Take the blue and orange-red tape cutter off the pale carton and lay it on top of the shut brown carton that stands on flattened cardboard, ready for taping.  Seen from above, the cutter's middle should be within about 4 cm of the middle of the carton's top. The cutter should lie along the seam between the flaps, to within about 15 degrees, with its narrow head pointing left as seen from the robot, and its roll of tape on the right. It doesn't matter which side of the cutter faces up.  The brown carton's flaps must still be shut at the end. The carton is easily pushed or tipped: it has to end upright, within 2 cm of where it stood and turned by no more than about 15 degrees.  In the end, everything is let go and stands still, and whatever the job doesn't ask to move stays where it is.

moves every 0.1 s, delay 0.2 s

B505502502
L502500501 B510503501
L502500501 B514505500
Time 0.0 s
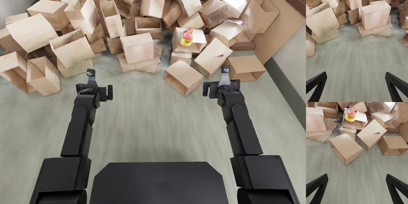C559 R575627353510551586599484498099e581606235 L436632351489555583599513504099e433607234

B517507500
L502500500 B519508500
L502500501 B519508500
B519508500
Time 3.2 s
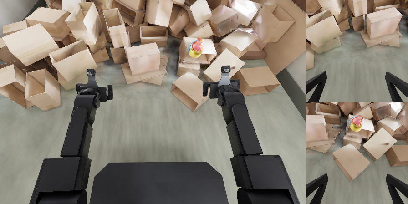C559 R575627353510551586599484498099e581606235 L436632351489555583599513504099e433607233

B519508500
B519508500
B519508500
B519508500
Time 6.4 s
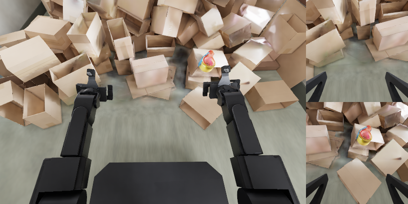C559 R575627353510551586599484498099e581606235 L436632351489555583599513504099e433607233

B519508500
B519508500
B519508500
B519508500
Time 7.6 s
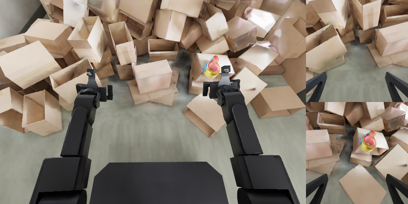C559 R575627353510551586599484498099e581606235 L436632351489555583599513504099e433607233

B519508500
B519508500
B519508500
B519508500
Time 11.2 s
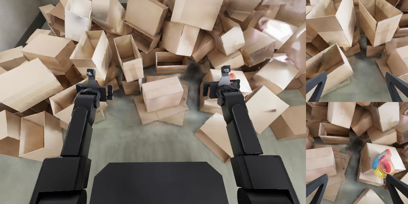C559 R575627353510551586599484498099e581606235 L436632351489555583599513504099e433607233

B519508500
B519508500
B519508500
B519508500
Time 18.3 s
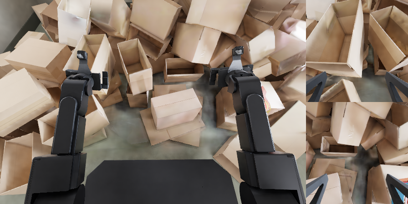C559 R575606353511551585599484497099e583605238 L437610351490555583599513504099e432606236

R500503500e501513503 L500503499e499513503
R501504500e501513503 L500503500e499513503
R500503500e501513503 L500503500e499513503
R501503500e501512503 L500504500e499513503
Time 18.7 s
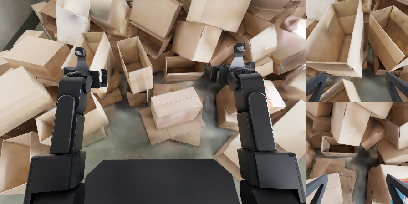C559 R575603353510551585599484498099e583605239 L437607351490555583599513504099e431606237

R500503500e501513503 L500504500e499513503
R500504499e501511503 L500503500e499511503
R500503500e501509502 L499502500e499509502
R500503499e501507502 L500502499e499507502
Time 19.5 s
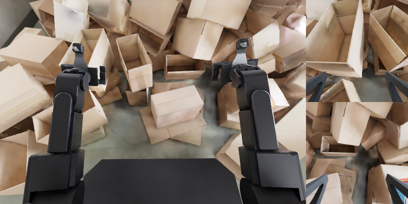C559 R575600353510551585599484497099e584605240 L437604351490555583599513504099e431606238

Re500506503 Le499507502
Re500506503 Le499507502
Re501507503 Le499507503
Re501506503 L500502499e499507502
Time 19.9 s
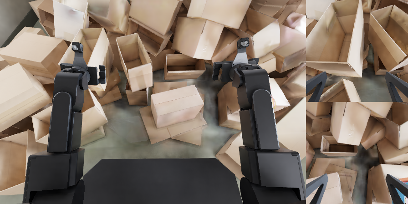C559 R575599353510551585599484497099e584605241 L437603351490555583599513504099e431605239

Re501506503 Le499507503
Re501507503 Le499507503
Re500506503 L501502500e500507503
Re500506503 Le500507503
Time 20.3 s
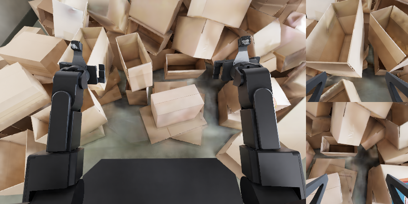C559 R575598353510551585599484497099e584605241 L437602351490555583599513504099e431605239

Re500507503 Le499507503
Re501506503 L501502499e499507502
Re501505503 L501502499e499506502
Re500505503 Le500505502
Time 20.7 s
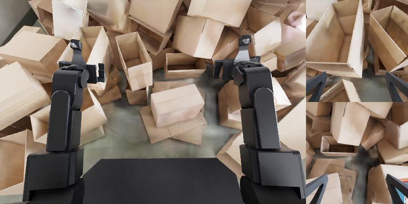C559 R575597353510551585599484497099e584605242 L437601351490555583599513504099e431605240

Re500504502 L501502499e500504501
Re500503502 Le500503501
Re500503502 Le500503501
hold
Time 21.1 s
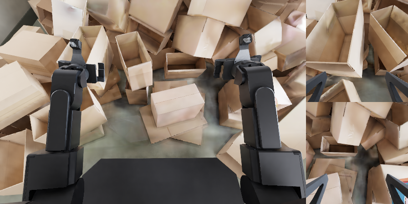C559 R575596353510551585599484497099e584605242 L437600351490555583599513504099e431605240

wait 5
R506502500498502500500
R512505500497503501500
R527509500495506502500
R538516499491509503500
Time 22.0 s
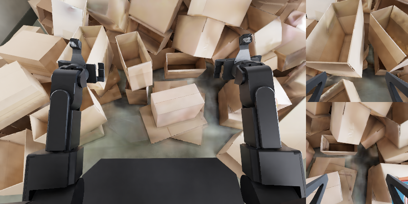C559 R576596353511552584599484497099e584604242 L437600351490555583599513504099e431605240

R551523500489512504500
R556527500488514505500
R560530498486515505500
R558531498486514506500
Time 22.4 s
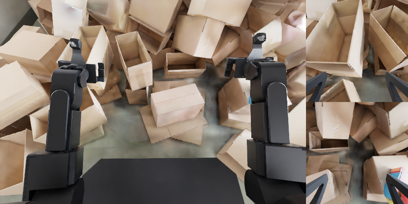C559 R590600352518561577598488486099e587603244 L437600351490555583599513504099e431605240

R557532498487514507500
R557534497488514508500
R557535496488514508500
R557536495487514509500
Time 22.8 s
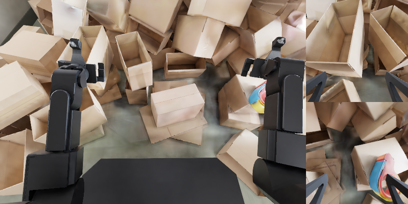C559 R612608352526574562595493469099e593599249 L437600351490555583599513504099e431605240

R550534496489512509500
R544531496490511508500
R533529494492509507500
R526525495493507506500
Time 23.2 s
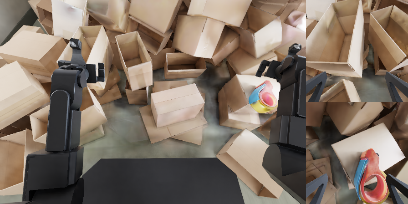C559 R632618352527584547589497454099e599594255 L437600351490555583599513504099e431605240

R518519495495505504500
R513515496496503503500
R507511496498502502500
R505508496
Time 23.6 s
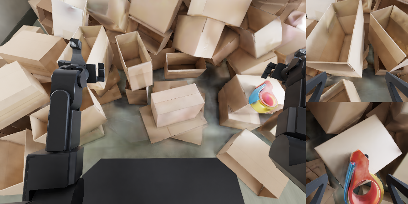C559 R640623352525588540585499447099e602591259 L437600351490555583599513504099e431605240

R502507497
R502507497
R502507497
R502507497
R502506497
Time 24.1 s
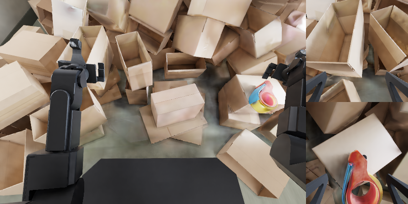C559 R641624351525589539585500447099e603590259 L437600351490555583599513504099e431605240

R502504498
R501502499
R501502499
hold
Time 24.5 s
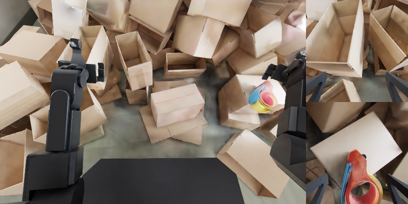C559 R642625351525589538584500446099e603590259 L437600351490555583599513504099e431605240

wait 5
R501509503
R502517506
R503525508
R502527510498499500500
R500519506
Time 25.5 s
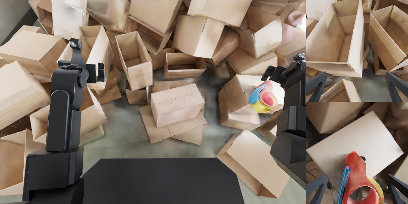C559 R643629352525589539584500446099e603590260 L437600351490555583599513504099e431605240

R500517504498499500490
R502516506499499499490
R501516505498499500495
R500513505
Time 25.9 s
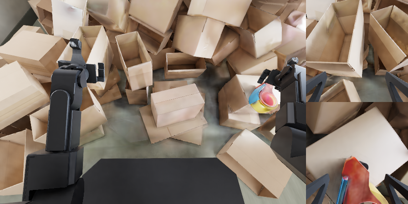C559 R645637354525589539584500445091e603588263 L437600351490555583599513504099e431605240

R500511504
R500509503
R500507504
R500507504
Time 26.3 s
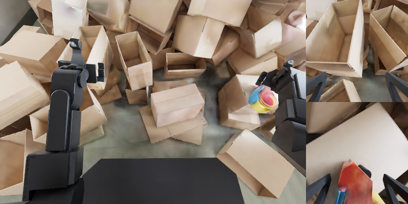C559 R645642356524589538584501445089e604586266 L437600351490555583599513504099e431605240

R500506504
R500506503
R500504502
hold
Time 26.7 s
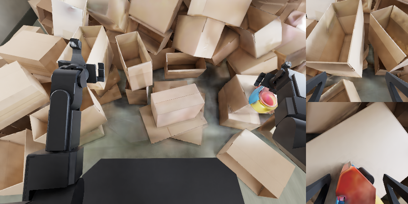C559 R645644357523589538584501445089e604584268 L437600351490555583599513504099e431605240

R499499502500499498460
R500498503500499498460
R497499503500498498460
R495503502499498499460
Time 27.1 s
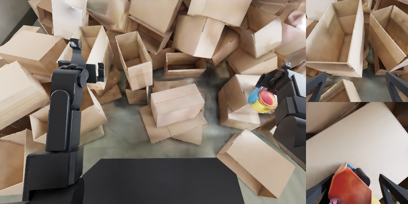C559 R647645357524589538583501445066e604584268 L437600351490555583599513504099e431605240

R495502502499498499460
R497502501499499500460
R498501501
R498501501
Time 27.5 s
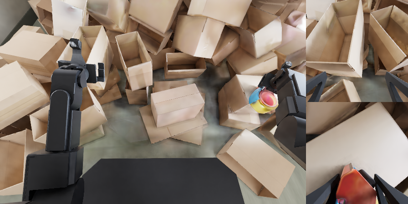C559 R647644357525589538584500446058e605584269 L437600351490555583599513504099e431605240

R498501501
R498501501
R498501501
R498501501
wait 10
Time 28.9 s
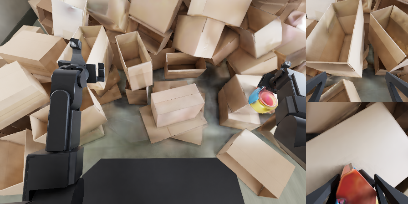C559 R646644357524589538584499446058e604584269 L437600351490555583599513504099e431605240

hold
R498494500
R496487500
R491482501502494498490
R489479501503489497490
R483480498502484497490
R476478499502480497490
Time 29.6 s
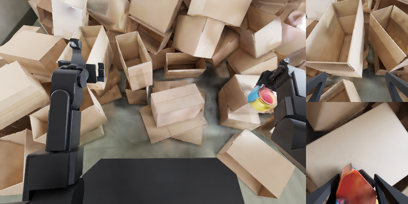C559 R642640357521590537587500451058e603586267 L437600351490555583599513504099e431605240

R470477500503479497490
R466478500503478497490
R460481499503478497490
R456483498503478497490
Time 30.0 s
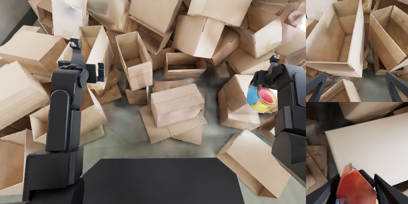C559 R629635356511590541598498479058e603589260 L437600351490555583599513504099e431605240

R449485498502478498490
R442488498502478499490
R439490499503477499490
R439492497503477499490
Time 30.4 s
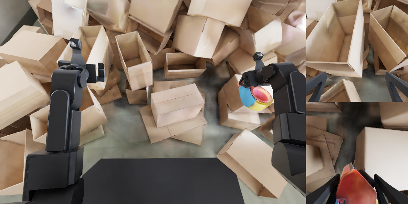C559 R610630355500590543599495511058e603592256 L437600351490555583599513504099e431605240

R440494496502478499490
R439495496502479499490
R437497496503478500490
R436498496503478500490
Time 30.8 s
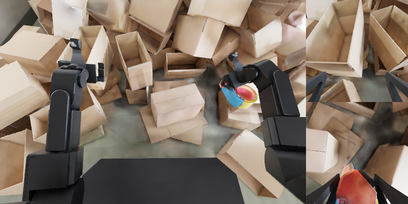C559 R586629354489590542591492542058e599594257 L437600351490555583599513504099e431605240

R438500496502478500490
R438500497502477500490
R441498501503478500490
R444500502503478500490
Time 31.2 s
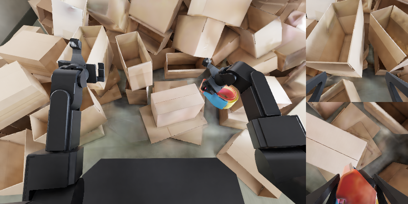C559 R561632351477590536572491568058e594595260 L437600351490555583599513504099e431605240

R449508499501478499490
R452512498500479499490
R457512499500479500490
R461512500501479500490
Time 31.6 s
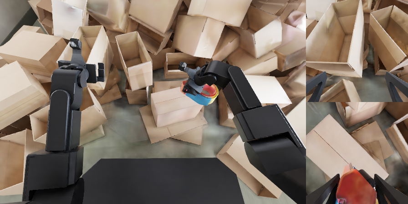C559 R538633350466589530546488588058e589593268 L437600351490555583599513504099e431605240

R472512501501482499490
R479512500500484499490
R487511501500488499490
R491509501500491499490
